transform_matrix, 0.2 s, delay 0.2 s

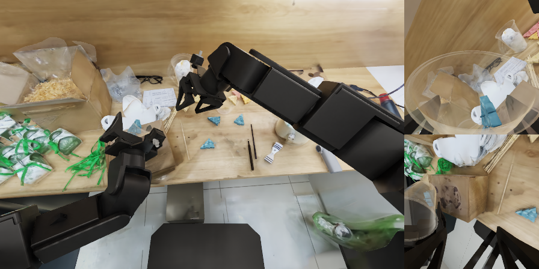R 533 63 205, -12 59 -80, 32 -74 -59, 65. L 483 203 203, 99 14 -5, 6 -64 -77, 85. Base. Camera 219 28 594, 51 0 -86, 0 -100 1
right matrix: 0.939 0.324 -0.119 0.533 0.329 -0.739 0.587 0.063 0.103 -0.591 -0.800 0.205; gripper: 0.065
left matrix: 0.140 0.059 0.988 0.483 -0.755 -0.640 0.145 0.203 0.641 -0.766 -0.045 0.203; gripper: 0.085
base: 0.000 0.000 0.000

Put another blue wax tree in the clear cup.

right matrix: 0.807 0.588 -0.051 0.588 0.572 -0.759 0.312 0.005 0.145 -0.281 -0.949 0.138; gripper: 0.066
left matrix: 0.140 0.059 0.988 0.483 -0.754 -0.641 0.145 0.203 0.642 -0.766 -0.045 0.203; gripper: 0.079
